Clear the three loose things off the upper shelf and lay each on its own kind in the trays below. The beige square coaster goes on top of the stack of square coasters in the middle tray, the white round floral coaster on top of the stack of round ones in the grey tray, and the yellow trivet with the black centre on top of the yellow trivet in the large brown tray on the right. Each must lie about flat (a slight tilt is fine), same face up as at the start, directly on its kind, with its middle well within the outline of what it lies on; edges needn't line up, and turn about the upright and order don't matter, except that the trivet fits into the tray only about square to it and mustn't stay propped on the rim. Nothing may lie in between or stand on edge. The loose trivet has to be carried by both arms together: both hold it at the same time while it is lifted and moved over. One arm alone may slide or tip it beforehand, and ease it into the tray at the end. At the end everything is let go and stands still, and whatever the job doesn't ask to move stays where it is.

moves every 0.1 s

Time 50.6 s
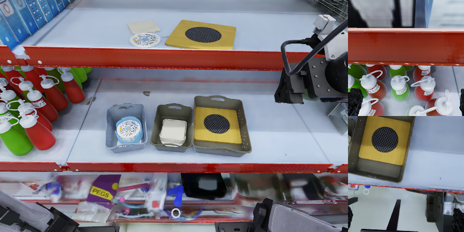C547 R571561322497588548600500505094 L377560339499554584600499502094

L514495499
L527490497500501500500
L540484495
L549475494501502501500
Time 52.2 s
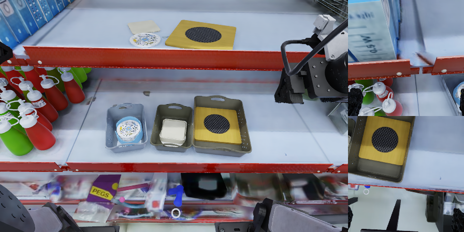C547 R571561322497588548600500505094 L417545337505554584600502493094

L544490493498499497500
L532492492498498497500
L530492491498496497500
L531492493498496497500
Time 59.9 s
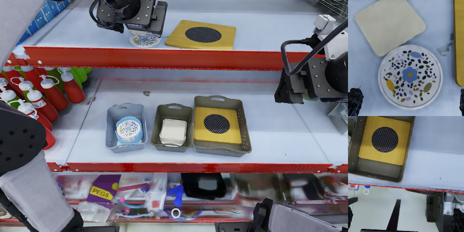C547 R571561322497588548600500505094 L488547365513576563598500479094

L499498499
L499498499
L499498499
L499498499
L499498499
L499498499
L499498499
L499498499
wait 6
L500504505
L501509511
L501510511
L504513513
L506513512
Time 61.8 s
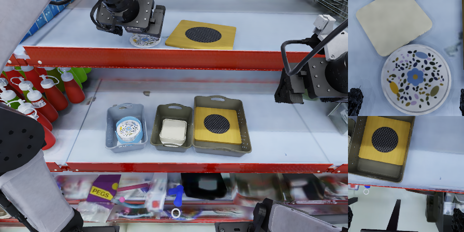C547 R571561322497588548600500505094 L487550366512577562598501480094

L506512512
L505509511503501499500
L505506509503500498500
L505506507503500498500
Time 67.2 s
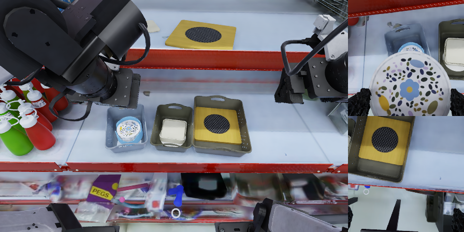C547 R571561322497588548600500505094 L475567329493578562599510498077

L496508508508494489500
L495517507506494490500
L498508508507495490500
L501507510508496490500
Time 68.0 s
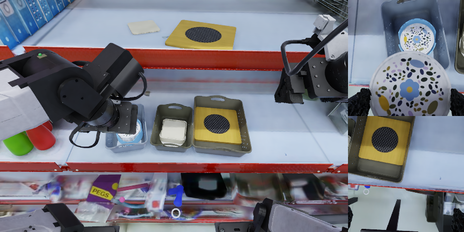C547 R571561322497588548600500505094 L470590329490584553599509504077

L504499514510498491500
L504499514510498492500
L504496513510498492500
L504492514510498492500
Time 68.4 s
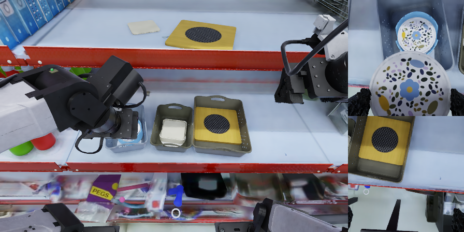C547 R571561322497588548600500505094 L470597329491585551600507506077

L504490513510498493500
L504489513510499494500
L504490512509499494500
L503490512509499494500
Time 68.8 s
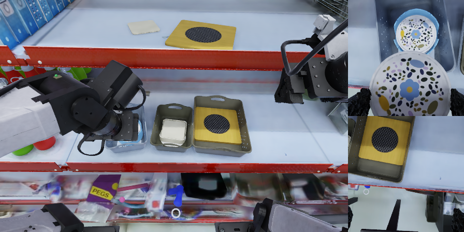C547 R571561322497588548600500505094 L470599330491586551600506507077

L503491512509499495500
L503489512509499495500
L504486512510499495500
L504483513510499495500
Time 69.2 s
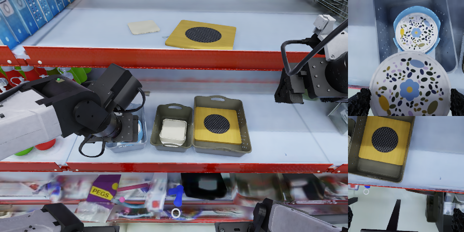C547 R571561322497588548600500505094 L470601330492586550600505507077

L503483512510499496500
L503483511509500496500
L503483511509499496500
L502484510509500496500
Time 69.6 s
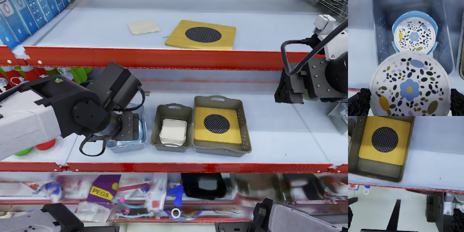C547 R571561322497588548600500505094 L470600331493585553600503508077

L502486508507500497500
L500490506505500499500
L500495503
L499497502
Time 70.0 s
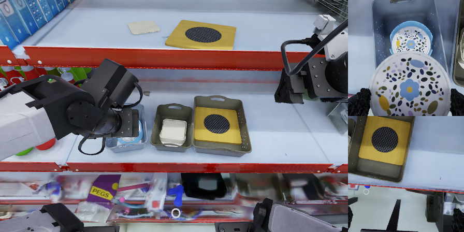C547 R571561322497588548600500505094 L471598332495582557600500508077

L499497501
L499497501
L500498501
L500498501
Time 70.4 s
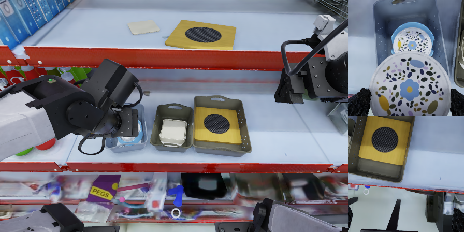C547 R571561322497588548600500505094 L470598332495582557600501508077

L501498501
L501498500
hold
hold
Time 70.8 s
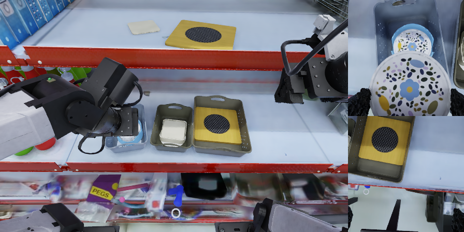C547 R571561322497588548600500505094 L470597333495582558600501508077

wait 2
L500508509502500500500
L499516519504500500500
L499526529506500501500
L499536533506500502500
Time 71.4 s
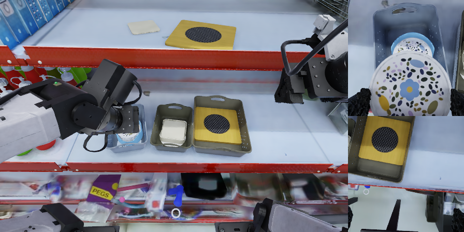C547 R571561322497588548600500505094 L470600338494579561600501509077

L501532529506501501500
L502530529508502500500
L502528528508502499500
L502525521506501500500
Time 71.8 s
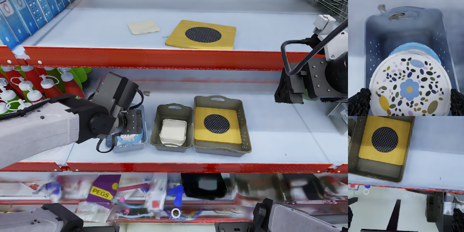C547 R571561322497588548600500505094 L469610346493576564600502509077

L503524515504501499500
L503522511504501499500
L500524508
L499522504
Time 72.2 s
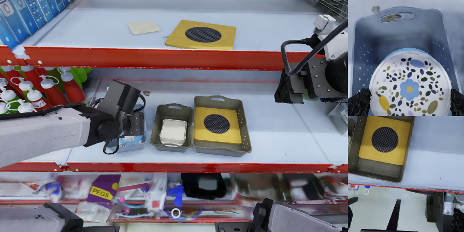C547 R571561322497588548600500505094 L470615349493574567600501509077

L499519503
L499518501
L498520500
L497520498
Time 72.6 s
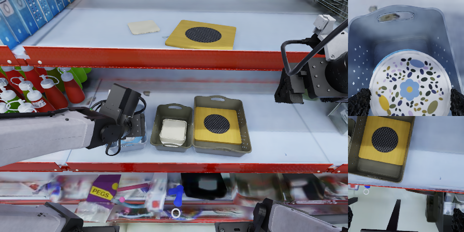C547 R571561322497588548600500505094 L471617351494573568600500509077

L497519498
L498519497
L498519496
L498517496
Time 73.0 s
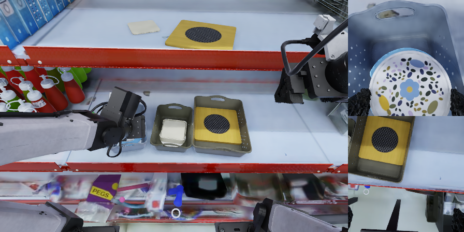C547 R571561322497588548600500505094 L471620351494573568600500509077

L497515496
L497513496
L497513495
L497513494497501501500
